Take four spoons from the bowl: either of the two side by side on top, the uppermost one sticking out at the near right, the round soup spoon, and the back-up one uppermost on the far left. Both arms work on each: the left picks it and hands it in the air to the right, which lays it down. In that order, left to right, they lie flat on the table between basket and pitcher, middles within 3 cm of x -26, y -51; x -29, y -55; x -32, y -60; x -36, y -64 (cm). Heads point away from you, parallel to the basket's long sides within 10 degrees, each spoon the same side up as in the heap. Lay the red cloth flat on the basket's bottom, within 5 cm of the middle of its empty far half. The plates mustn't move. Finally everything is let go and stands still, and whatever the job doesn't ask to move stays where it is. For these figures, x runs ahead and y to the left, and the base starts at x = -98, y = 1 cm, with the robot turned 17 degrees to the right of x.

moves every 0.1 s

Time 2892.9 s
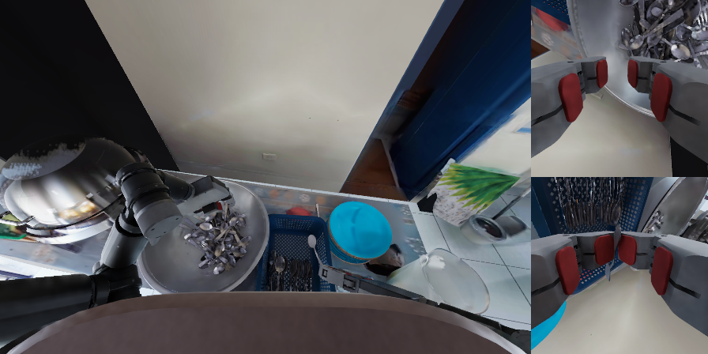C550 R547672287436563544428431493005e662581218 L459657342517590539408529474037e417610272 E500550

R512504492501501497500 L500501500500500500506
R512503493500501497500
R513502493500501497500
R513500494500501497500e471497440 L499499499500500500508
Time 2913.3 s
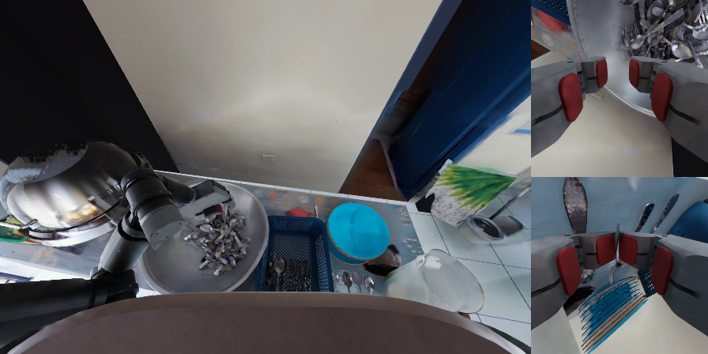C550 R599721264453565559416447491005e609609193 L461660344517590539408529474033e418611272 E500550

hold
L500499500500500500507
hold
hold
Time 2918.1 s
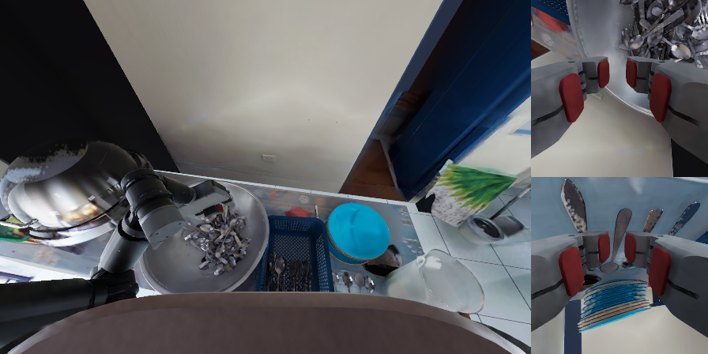C550 R599720263487576564402481501027e573598189 L461660344517590539408529474035e418611272 E500550

L500500500500500500510
R500500500500500500505
hold
L500499500500500500510
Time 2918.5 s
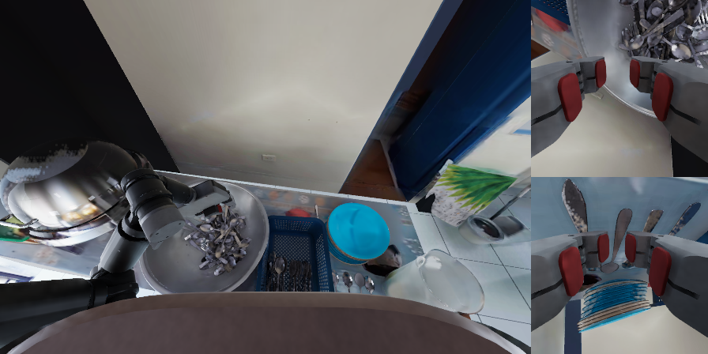C550 R599720263486576564402482501031e573598189 L461660344517590539408529474038e418611272 E500550

R500499500500500500505
hold
L500500500500500500509
R500499500500500500505
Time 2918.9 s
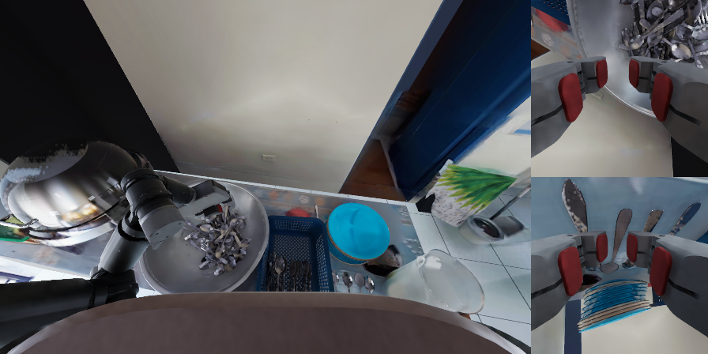C550 R599720263486576564402482501033e573598189 L461660344517590539408529474037e418611272 E500550

hold
L500499500500500500509
R500500500500500500507
hold
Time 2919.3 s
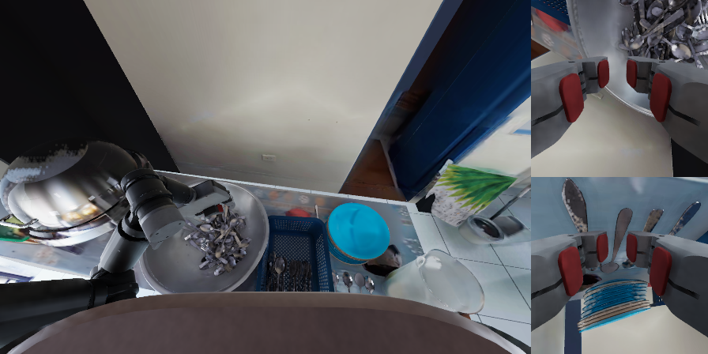C550 R599720263487576564402482501028e573598189 L461660344517590539408529474035e418611272 E500550

L500500500500500500507
hold
hold
L500499500500500500506
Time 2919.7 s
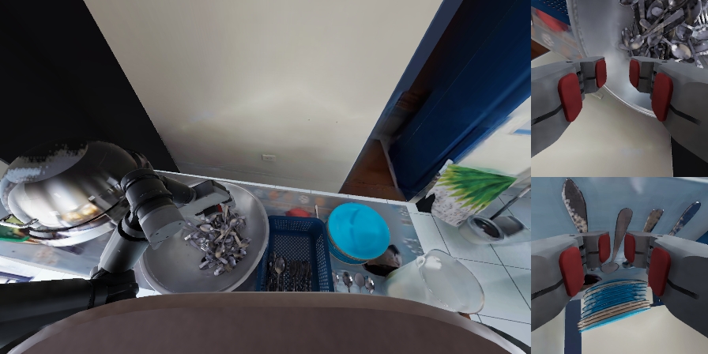C550 R599720263487576564402482501029e573598189 L461660344517590539408529474039e418611272 E500550

hold
hold
L500500500500500500505
L500499500500500500505
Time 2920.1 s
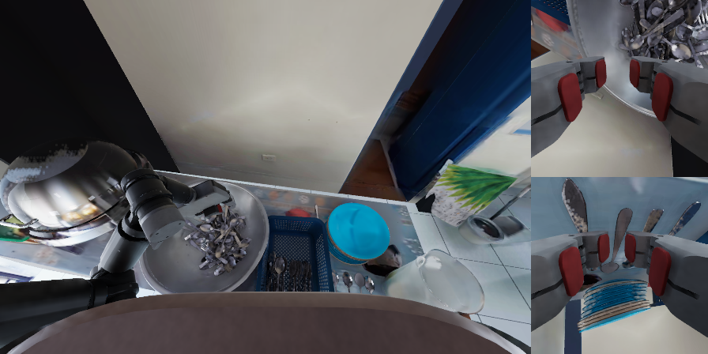C550 R599720263487576564402482501030e573598189 L461660344517590539408529474036e418611272 E500550

hold
hold
L501500500500500500507
R500499500500500500505
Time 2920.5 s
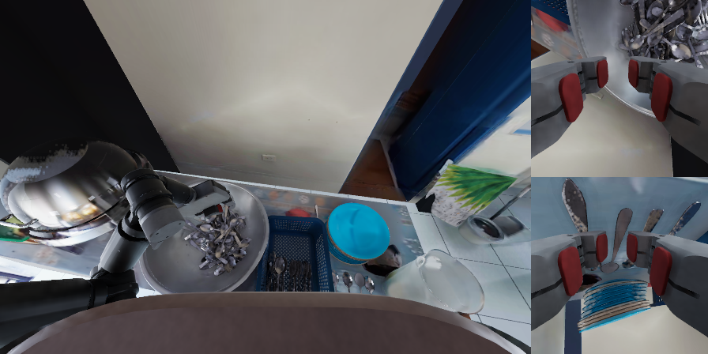C550 R599720263487576564402482501032e573598189 L461660344517590539408529474033e418611272 E500550

hold
L500499500500500500507
R500499500500500500506
hold
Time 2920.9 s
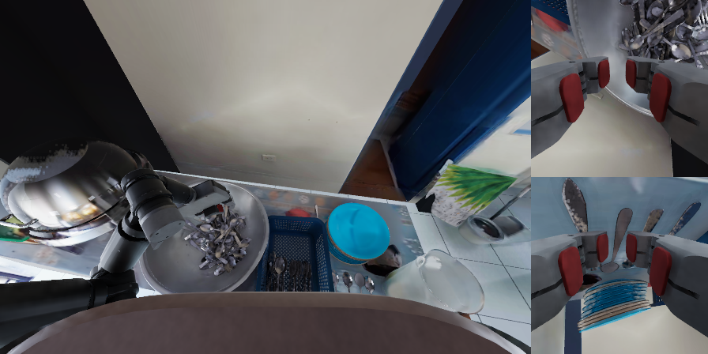C550 R599720263487576564402482501027e573598189 L461660344517590539408529474034e418611272 E500550

L500500500500500500509
R500500500500500500506
hold
L500499500500500500506
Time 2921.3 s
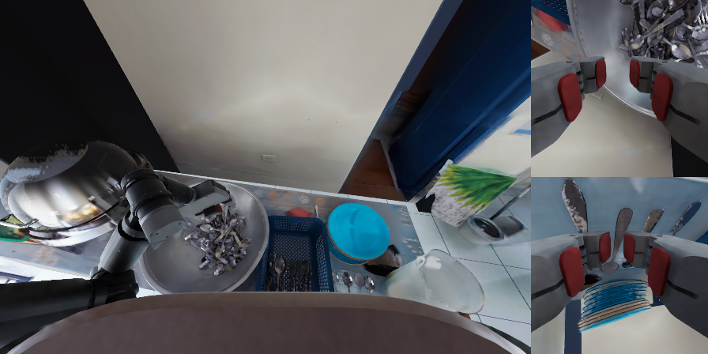C550 R599720263487576564402482501028e573598189 L461660344517590539408529474039e418611272 E500550

R500499499500500500506
hold
L500500500500500500505
L500500500500500500506
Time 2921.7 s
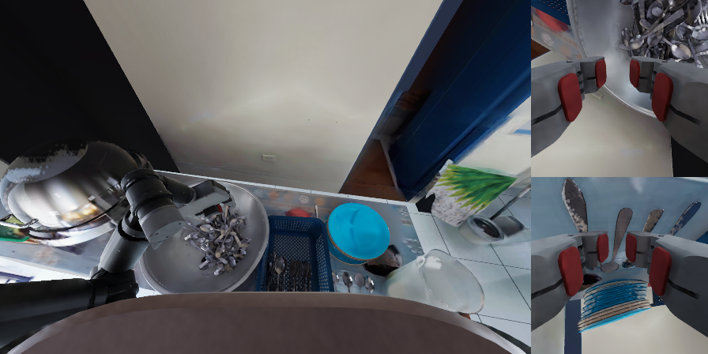C550 R599720263487576564402482501031e573598189 L461660344517590539408529474036e418611272 E500550

hold
hold
L500499500500500500507
hold
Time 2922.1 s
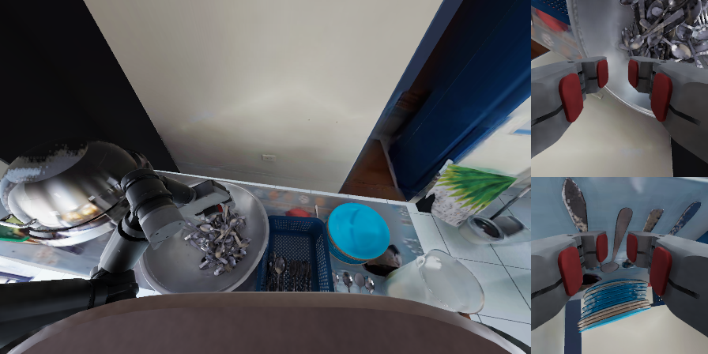C550 R599720263487576564402482501030e573598189 L461660344517590539408529474033e418611272 E500550

hold
L500500500500500500507
R500500500500500500505
hold
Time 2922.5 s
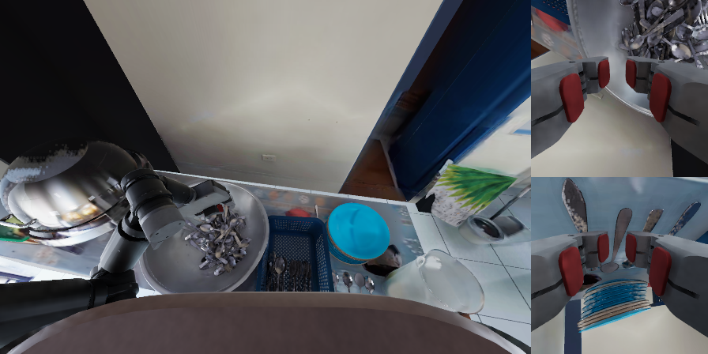C550 R599720263486576564402481501029e573598189 L461660344517590539408529474029e418611272 E500550

L500499500500500500508
R500499500500500500505
hold
L500500500500500500506
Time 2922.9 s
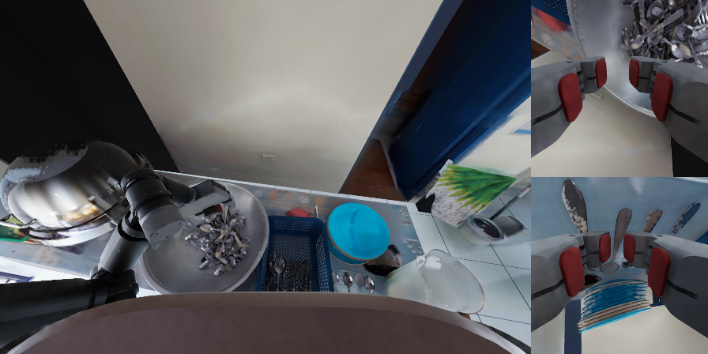C550 R599720263486576564402481501024e573598189 L461660344517590539408529474038e418611272 E500550

R500500500500500500506 L500499500500500500505
hold
L501500500500500500506
R500499500500500500505
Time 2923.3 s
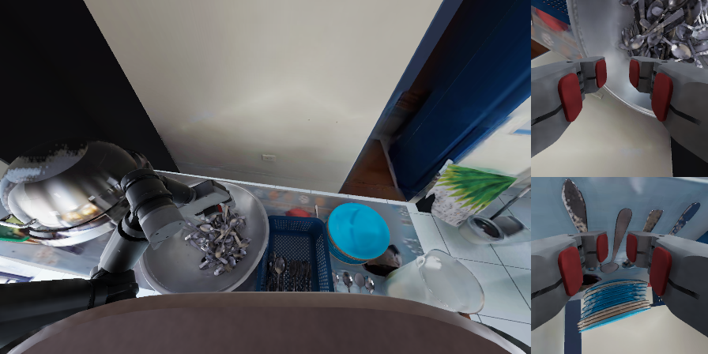C550 R599720263486576564402481501032e573598189 L461660344517590539408529474033e418611272 E500550

hold
L500499500500500500507
hold
hold
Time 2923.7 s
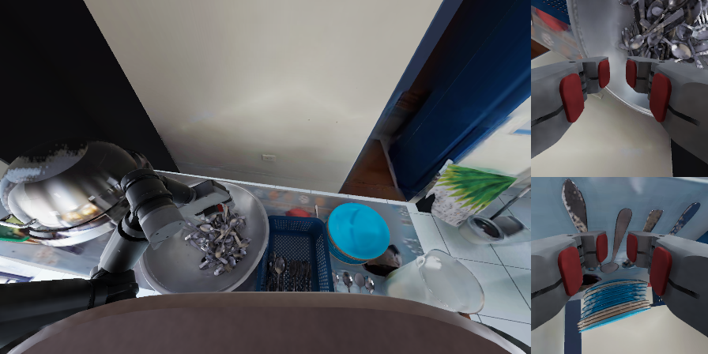C550 R599720263486576564402481501033e573598189 L461660344517590540408529474029e418611272 E500550

L500499500500500500507
hold
R500499500500500500506
L500500500500500500506
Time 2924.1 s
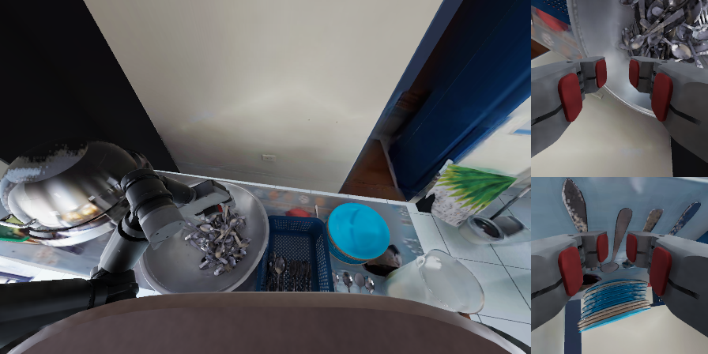C550 R599720263486576564402482501028e573598189 L461660344517590540408529474039e418611272 E500550

hold
R500500500500501500505
L501499500500500500505
hold
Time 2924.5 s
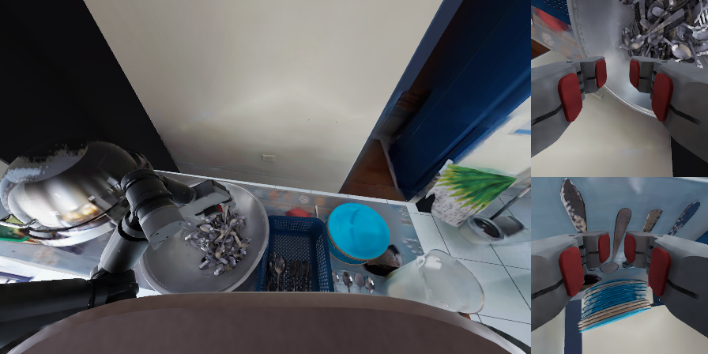C550 R599720263487576564402481502027e573598189 L461660344517590540408529474036e418611272 E500550

hold
hold
L500499500500500500507
hold
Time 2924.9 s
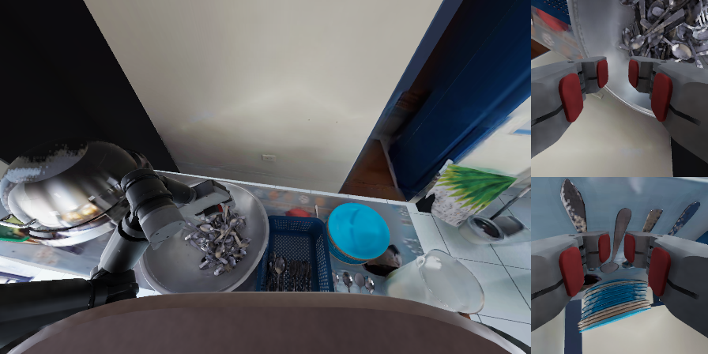C550 R599720263487576564402481502029e573598189 L461660344517590540408529474032e418611272 E500550

R500499500500500500506
L500500500500500500510
hold
R500500500500500500506
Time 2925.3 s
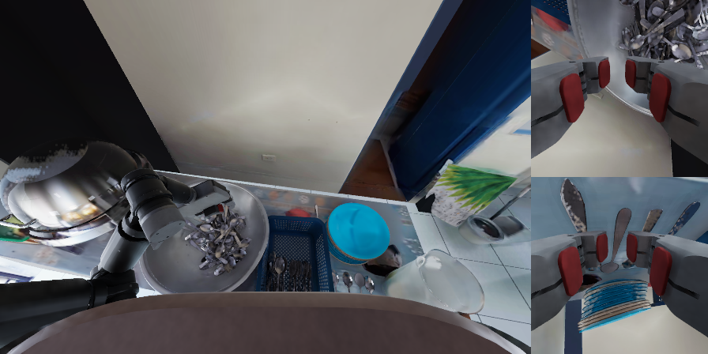C550 R599720263487576564402481502032e573598189 L461660344517590540408529474033e418611272 E500550

L500499501500500500510
hold
R500499500500500500505
L500500500500500500510
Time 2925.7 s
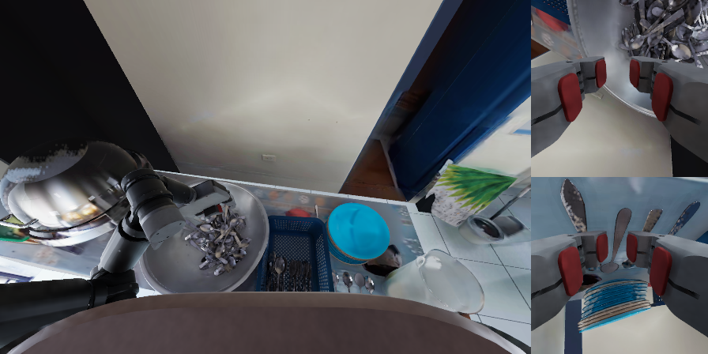C550 R599720263487576564402481502029e573598189 L461660344517590539408529474038e418611272 E500550

hold
hold
L500499500500500500509
hold
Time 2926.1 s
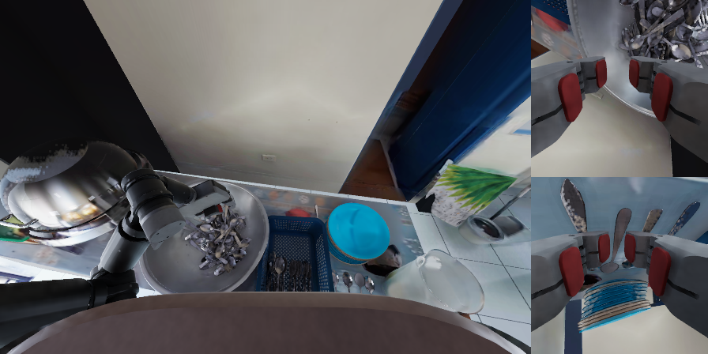C550 R599720263487576564402481502027e573598189 L461660344517590539408529474034e418611272 E500550

hold
L500500500500500500508
hold
hold
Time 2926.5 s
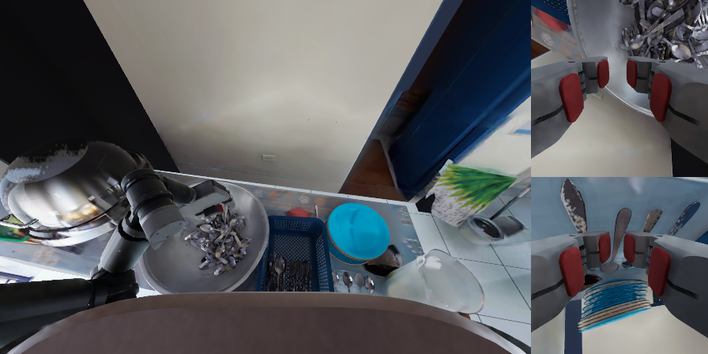C550 R599720263487576564402481502028e573598189 L461660344517590539408529474035e418611272 E500550

R500500500500500500507 L500499500500500500505
hold
hold
R500499500500500500505 L500500500500500500505
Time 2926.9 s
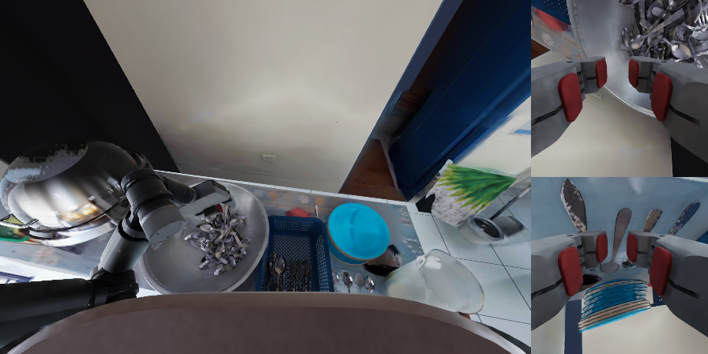C550 R599720263487576564402481502032e573598189 L461660344517590539408529474038e418611272 E500550

hold
hold
R500500500500500500505 L500499500500501500505
L500499500500500500506
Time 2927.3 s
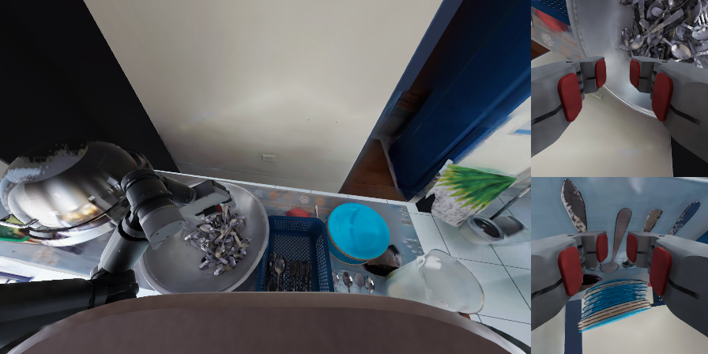C550 R599720263487576564402481502029e573598189 L461660344517590539408529474037e418611272 E500550

hold
hold
L500500500500501500508
hold
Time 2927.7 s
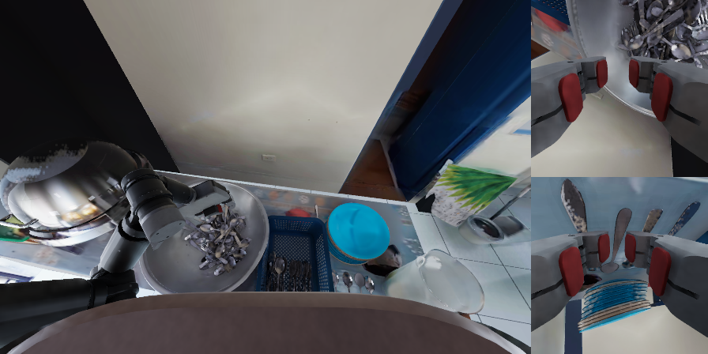C550 R599720263487576564402481502027e573598189 L461660344517590539408529474032e418611272 E500550

hold
R500499499500500500506 L500499500500500500508
hold
hold
